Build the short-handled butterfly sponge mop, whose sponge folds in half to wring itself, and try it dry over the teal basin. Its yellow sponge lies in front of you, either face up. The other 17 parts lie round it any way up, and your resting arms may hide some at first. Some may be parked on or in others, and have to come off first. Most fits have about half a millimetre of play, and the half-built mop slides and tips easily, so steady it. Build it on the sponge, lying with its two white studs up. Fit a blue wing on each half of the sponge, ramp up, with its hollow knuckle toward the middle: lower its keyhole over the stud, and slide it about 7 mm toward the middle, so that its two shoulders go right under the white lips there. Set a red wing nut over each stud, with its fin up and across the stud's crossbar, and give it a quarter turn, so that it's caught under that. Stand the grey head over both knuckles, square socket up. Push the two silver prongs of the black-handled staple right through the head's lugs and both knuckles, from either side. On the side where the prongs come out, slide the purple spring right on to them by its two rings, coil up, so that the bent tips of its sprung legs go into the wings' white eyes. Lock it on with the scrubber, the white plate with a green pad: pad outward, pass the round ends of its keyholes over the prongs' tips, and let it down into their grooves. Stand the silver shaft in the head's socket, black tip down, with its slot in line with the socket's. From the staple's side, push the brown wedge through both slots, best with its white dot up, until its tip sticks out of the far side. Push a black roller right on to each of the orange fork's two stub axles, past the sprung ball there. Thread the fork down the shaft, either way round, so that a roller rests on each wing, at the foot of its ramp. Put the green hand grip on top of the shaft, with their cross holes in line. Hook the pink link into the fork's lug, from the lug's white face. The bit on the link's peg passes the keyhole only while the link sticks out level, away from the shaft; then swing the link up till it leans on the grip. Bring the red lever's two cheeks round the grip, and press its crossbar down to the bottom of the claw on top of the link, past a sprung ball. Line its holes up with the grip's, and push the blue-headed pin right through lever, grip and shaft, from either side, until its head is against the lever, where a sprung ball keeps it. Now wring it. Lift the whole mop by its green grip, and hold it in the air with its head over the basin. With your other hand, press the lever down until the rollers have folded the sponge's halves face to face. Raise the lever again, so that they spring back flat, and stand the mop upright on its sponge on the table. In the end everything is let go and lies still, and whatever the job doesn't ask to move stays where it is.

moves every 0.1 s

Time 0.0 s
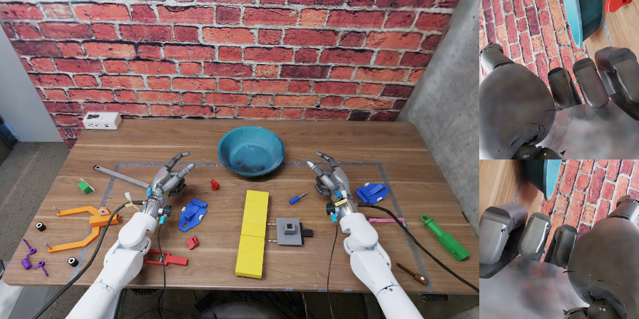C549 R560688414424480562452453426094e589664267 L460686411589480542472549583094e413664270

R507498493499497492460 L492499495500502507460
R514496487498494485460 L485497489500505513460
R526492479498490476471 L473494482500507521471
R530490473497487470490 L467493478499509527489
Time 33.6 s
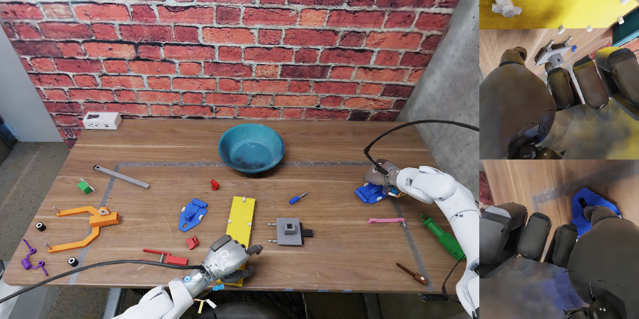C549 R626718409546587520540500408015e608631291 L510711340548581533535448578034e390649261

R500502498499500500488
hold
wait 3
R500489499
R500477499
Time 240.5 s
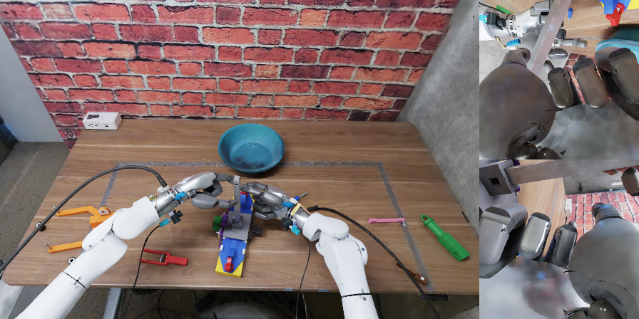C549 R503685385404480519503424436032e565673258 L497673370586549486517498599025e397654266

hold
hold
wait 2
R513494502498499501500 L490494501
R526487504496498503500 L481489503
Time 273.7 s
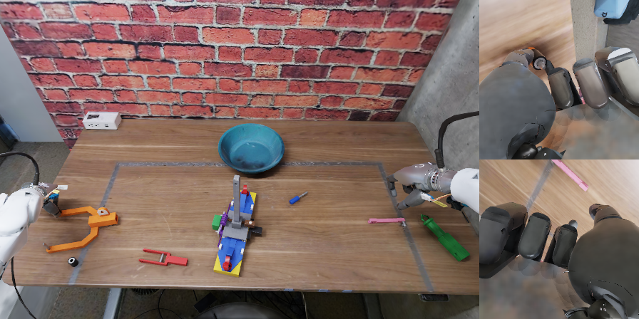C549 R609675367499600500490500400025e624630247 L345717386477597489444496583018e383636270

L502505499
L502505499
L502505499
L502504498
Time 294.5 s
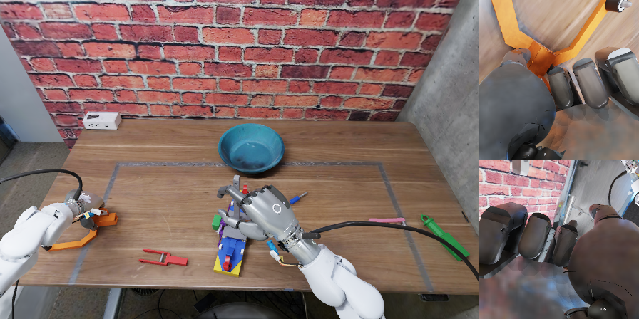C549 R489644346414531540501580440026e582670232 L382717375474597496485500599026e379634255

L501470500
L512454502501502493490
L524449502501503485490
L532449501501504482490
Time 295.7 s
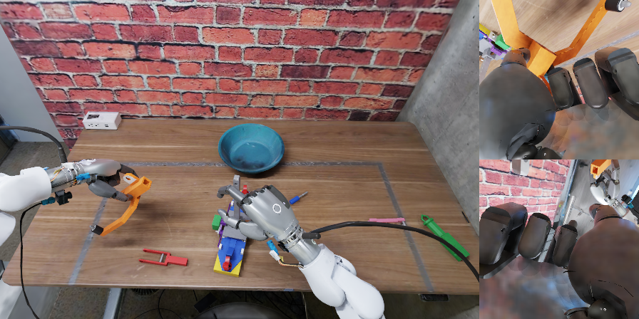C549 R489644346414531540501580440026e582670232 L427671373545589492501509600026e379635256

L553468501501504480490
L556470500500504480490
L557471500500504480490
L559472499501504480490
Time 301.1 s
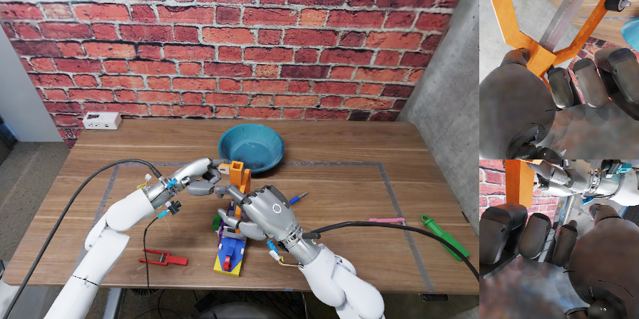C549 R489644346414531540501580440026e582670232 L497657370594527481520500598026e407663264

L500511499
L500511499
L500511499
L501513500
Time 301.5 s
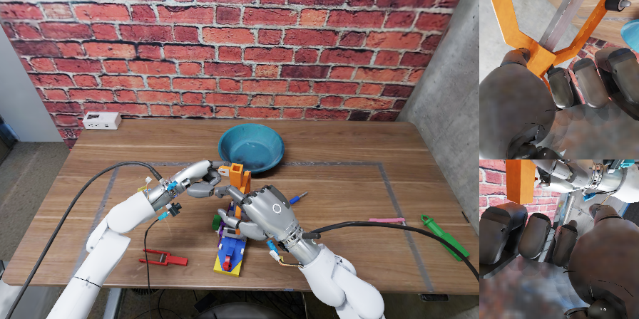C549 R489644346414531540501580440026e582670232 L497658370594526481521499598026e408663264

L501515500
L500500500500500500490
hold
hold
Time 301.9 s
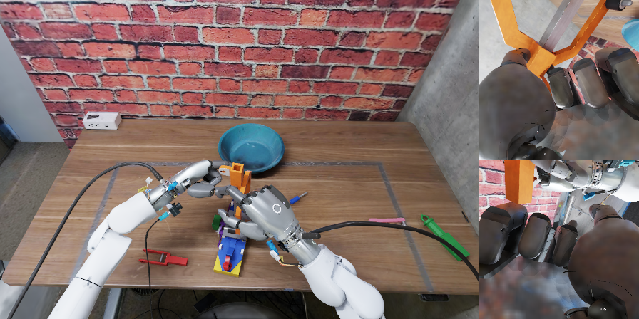C549 R489644346414531540501580440026e582670232 L497658370595526481520498598026e408663264

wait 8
L500499500
L500498500
hold
L500499500499500499490
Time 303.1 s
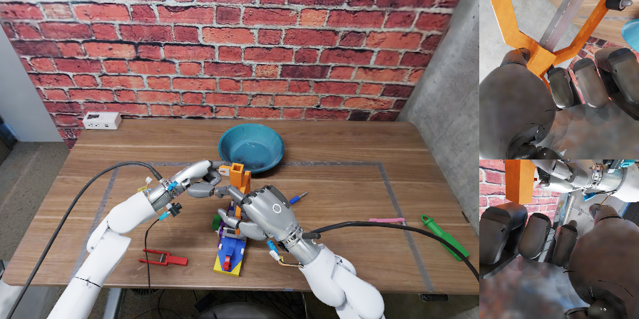C549 R489644346414531540501580440026e582670232 L497658370595526481520499598026e408663264

L500503500
L500506500
L501508500
L501509500
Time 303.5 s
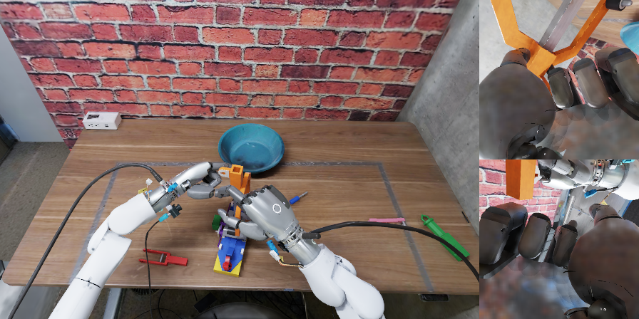C549 R489644346414531540501580440026e582670232 L497660370595526480521499598026e409663264

L501508500
L501505501
L501505501
L500506500
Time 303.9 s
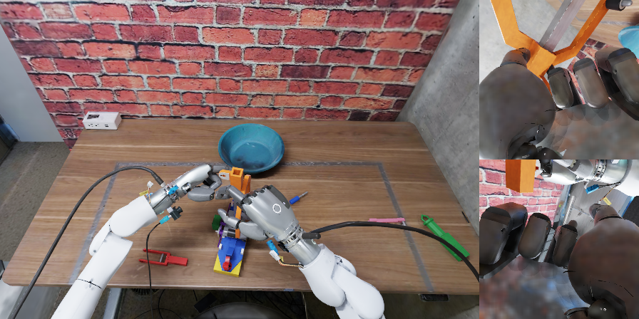C549 R489644346414531540501580440026e582670232 L497662370595526480521499598026e409664264

L500507501
L501507501
L501508501
L501504501
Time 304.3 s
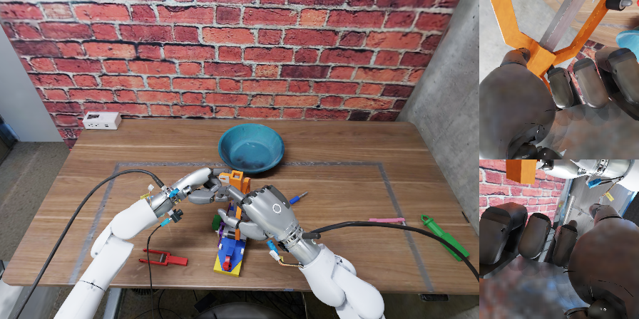C549 R489644346414531540501580440026e582670232 L497666370595526480520499598026e410664264

L501504501
L501505501
L501507501
L501507501
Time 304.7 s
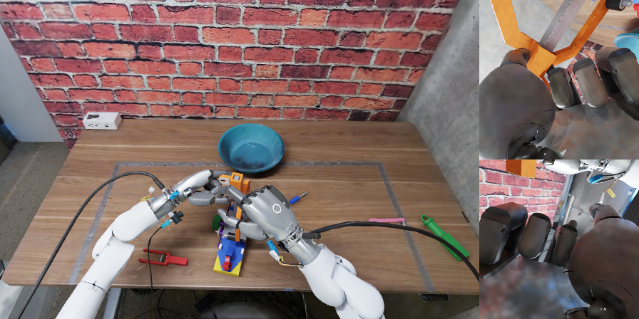C549 R489644346414531540501580440026e582670232 L497668370595526480520499598026e410664264

L501507501
L501505501
L501505501
L501506501
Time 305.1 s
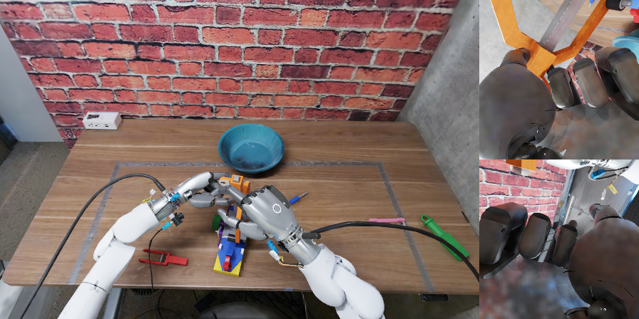C549 R489644346414531540501580440026e582670232 L497670370595526480520499598026e411665265

L501507501
L501507501
L501508501
L501505501
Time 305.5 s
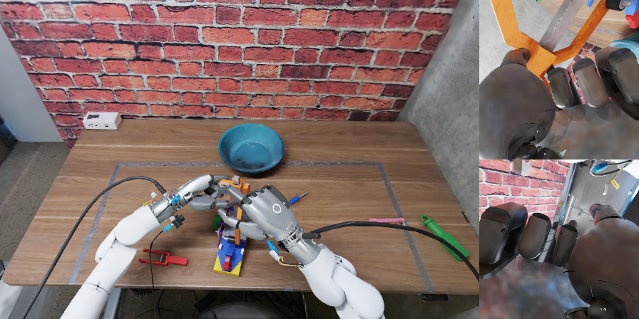C549 R489644346414531540501580440026e582670232 L497673370595526480520499598026e412665265

L501505501
L501506501
L501507501
L501507501
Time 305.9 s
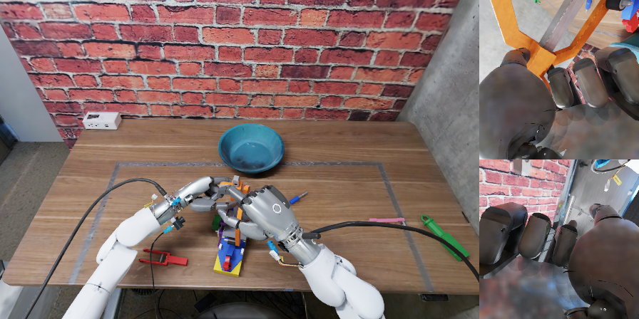C549 R489644346414531540501580440026e582670232 L497675370595526480520499598026e413665265

L501507501
L501505501
L501504501
L501503501
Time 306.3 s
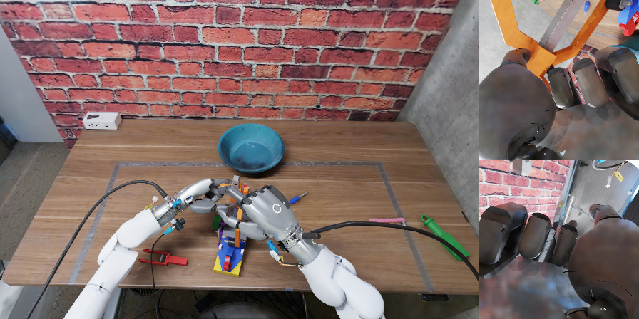C549 R489644346414531540501580440026e582670232 L497677370595526480520499598026e413665266

L501504501
L501504501
L501504501
L501504501
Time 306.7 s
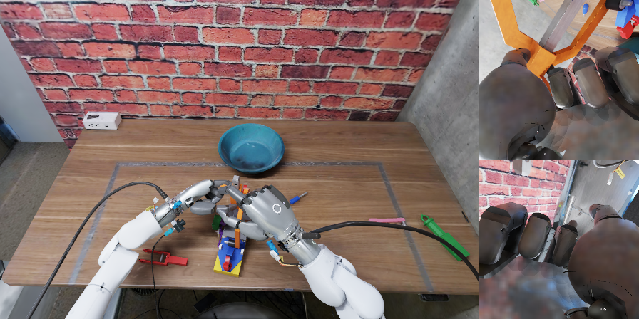C549 R489644346414531540501580440026e582670232 L497679370595526480520499598026e414666266

L501504501
L501504501
L501504501
L501505501
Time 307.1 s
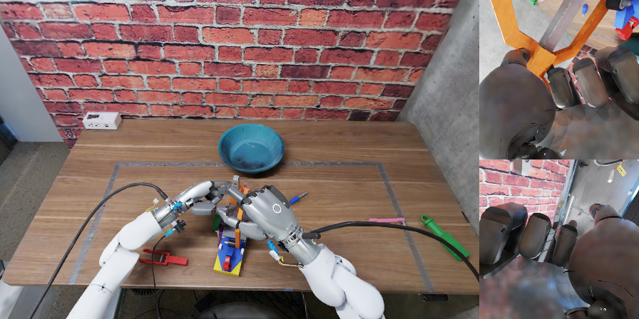C549 R489644346414531540501580440026e582670232 L497680370595525481520499598026e414666267

L501505501
L501504500
L501504500
L501504500
L501504500
L501504500
L501504500
L501504500
L501504500
L501504500
L501502500
L500500500500500500490
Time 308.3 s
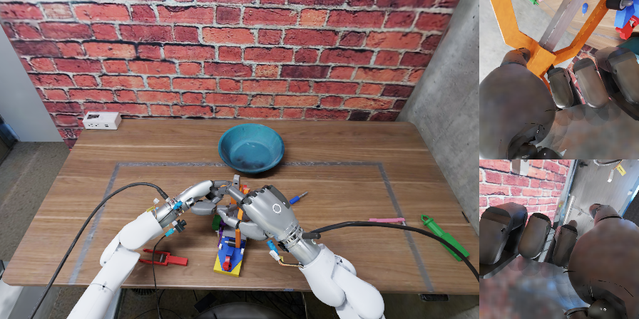C549 R489644346414531540501580440026e582670232 L497680370595525481520499598026e415666267

L500501500500500500517
L500501500500500499517
L500501500500500500515
L501497500
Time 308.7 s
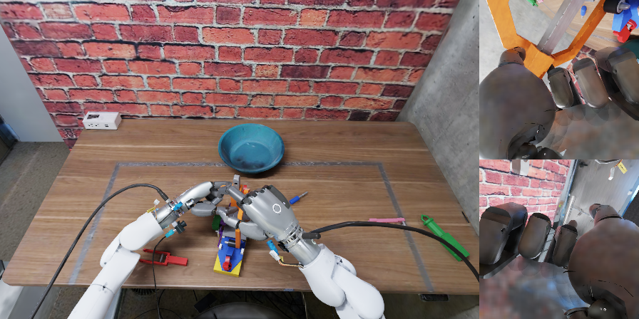C549 R489644346414531540501580440026e582670232 L497681370595525481520499598037e415666267

L501496500
L500497500
L500497500
L500497500
L500497500
L500497500
L500497500
L500498501
L499498501
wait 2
R512506507498502498521 L493497502
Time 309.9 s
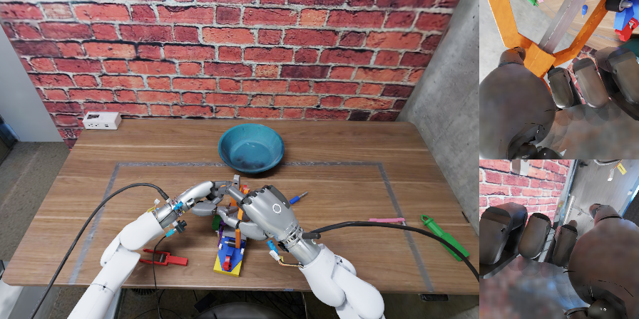C549 R490644346414531540501580440031e583670232 L497680370595525480521499598037e415666268

R523512515496505496521 L487495503
R538522525493509494511 L481495505
R545528529491511493500 L478494506
R551531531490513492500 L480489508499498497500
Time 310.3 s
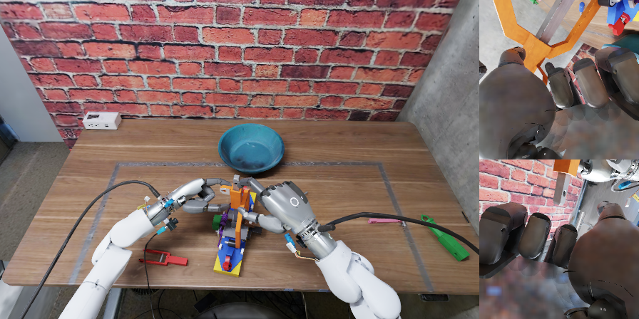C549 R504652355422542547499573432045e586669231 L490678371595524481520499598037e413664268

R553533530489513492500 L483483509498497495500
R555532528489512493500 L489479509496495492500
R557531527490512493500 L492475509494494489500
R559531525490513493500 L493471507491494486500
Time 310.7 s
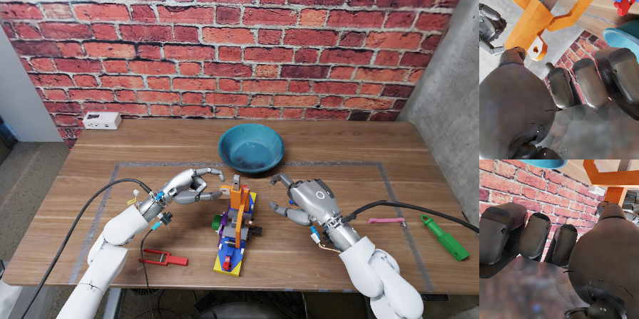C549 R523663365434555551494564424045e589667229 L486670375598513485514503599037e412664266

R560530523490513494500 L492468507489494484500
R561529520490513494500 L492466505486494481500
R562528519490513494500e514492501 L493465503483494478500
R563527516490513495500e514492501 L498470496482497480500
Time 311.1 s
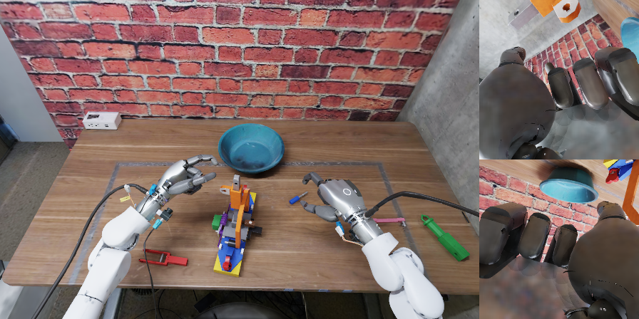C549 R550676374450568553483552417045e593665229 L482655379598480496509524597037e412667257

R564526514490513495500 L502475492482499482500
R565525511490513496500 L504482490486500486500
R565523510490513496500 L506488489489501490500
R566521508490513496500 L504495493494501495500e496499492
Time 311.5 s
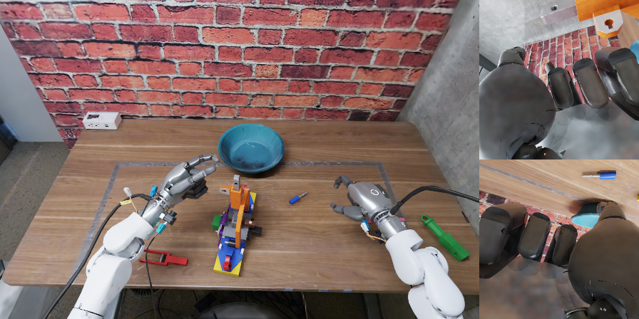C549 R575686377463578550470541414045e597663230 L483648376593463501515540591037e412668250

R567519507491514497500 L501498497
R568518504491514498500
R567518502491514498500
R568515499491515498500
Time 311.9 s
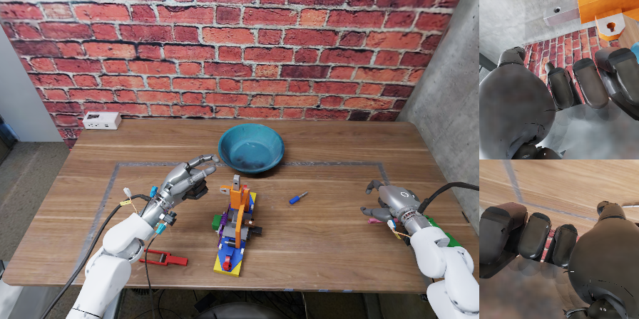C549 R601694378474585545454530417045e600661232 L483648376593463501515540590037e411667250

R567514497491516499500
R567513494491516499500e512492507
R567512492491516500500e513490508
R567511488491516500500
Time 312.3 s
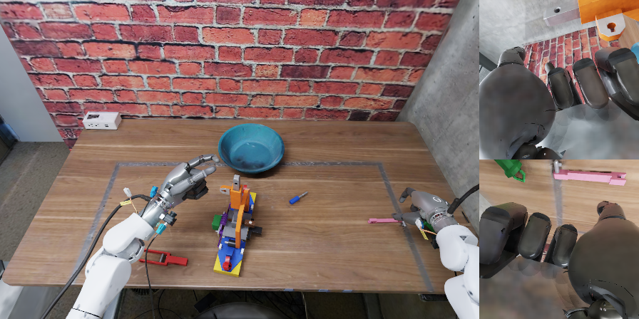C549 R624699375483590539438521424045e603659234 L483648376593463501515540590037e411667250

R565511486491517501500
R564510484491518502500
R562508483491519503500
R554506483493518503500
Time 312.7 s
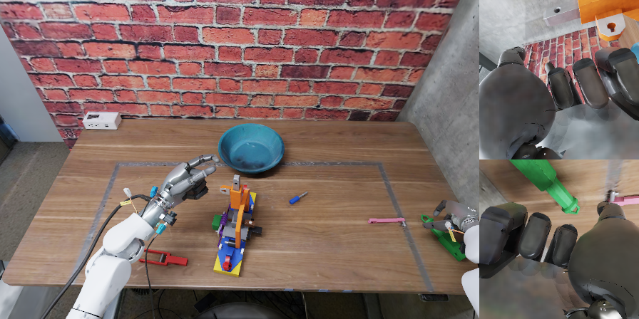C549 R649705367488595530421509440045e606657239 L483648376593463501515540590037e411667250

R546504484494516504500
R533505487495512504500
R525503492497510503500
R513502496499506501500
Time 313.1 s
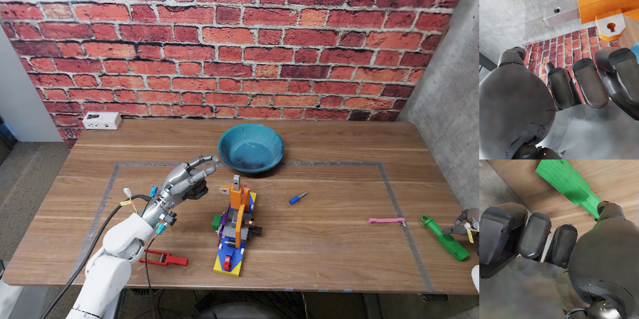C549 R663707361488596526410501456045e607656243 L483648376593463501515540590037e411667250

R505500499
hold
hold
hold
R500509497
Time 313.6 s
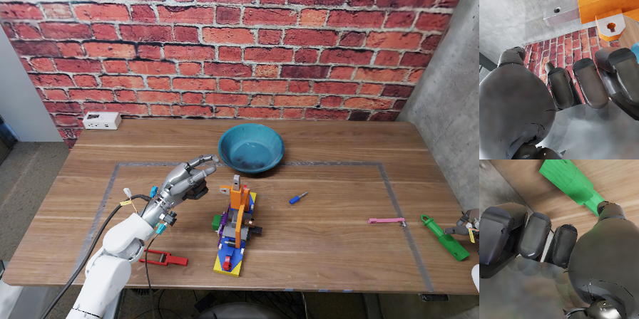C549 R664707361489596526410501457046e607656243 L483648376593463501515540590037e411667250

R501517493
R502522490
R502521490
R502516492
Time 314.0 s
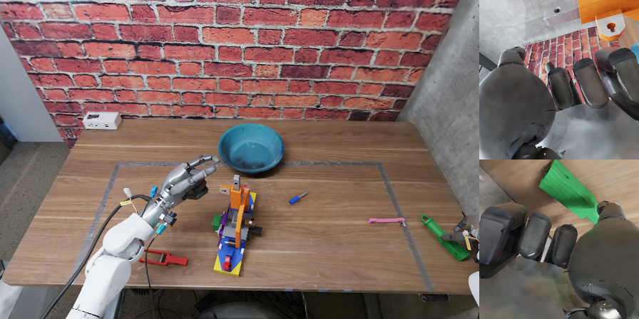C549 R664713359489596526410501457046e605657242 L483648376593463501515540590037e411667250

R501513495
R500512498
R499510500
R498508501
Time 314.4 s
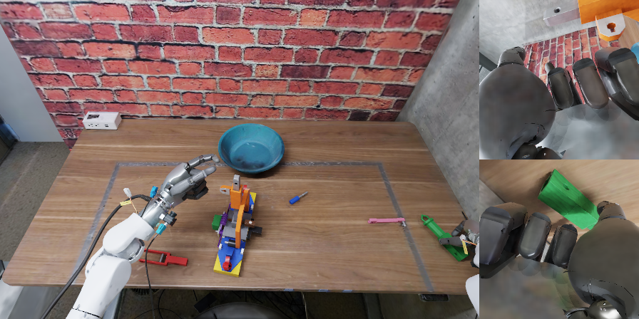C549 R664718358489596526410501457046e604658242 L483648376593463501515540590037e411667250

R499507502
R499508502
R499506501
R500504500
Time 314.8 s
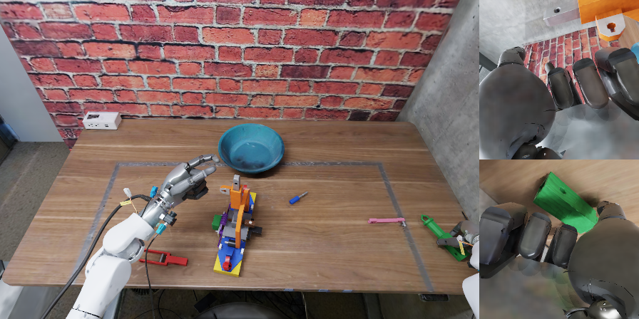C549 R664720359489596526410501457046e604659243 L483648376593463501515540590037e411667250

R500503501
R500502500
hold
R500501500500500500460
